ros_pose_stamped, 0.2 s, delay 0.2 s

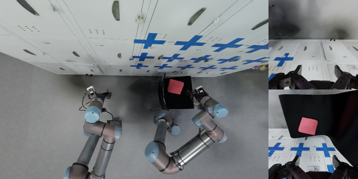R 374 -360 428, 50 0 -87, 1 100 1, 88. L 373 363 436, 50 1 -87, 1 100 2, 88. Camera 301 202 1327, 9 -9 -99, -1 -100 9
right_pose: {position: {x: 0.3740, y: -0.3597, z: 0.4276}, orientation: {x: 0.006, y: 0.966, z: 0.001, w: 0.257}}
right_gripper: {position: 0.0876}
left_pose: {position: {x: 0.3731, y: 0.3630, z: 0.4359}, orientation: {x: 0.008, y: 0.966, z: 0.006, w: 0.259}}
left_gripper: {position: 0.0876}

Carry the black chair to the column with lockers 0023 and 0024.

right_pose: {position: {x: 0.3824, y: -0.3718, z: 0.4106}, orientation: {x: 0.003, y: 0.970, z: 0.022, w: 0.241}}
left_pose: {position: {x: 0.3716, y: 0.3391, z: 0.4356}, orientation: {x: 0.002, y: 0.969, z: 0.000, w: 0.246}}
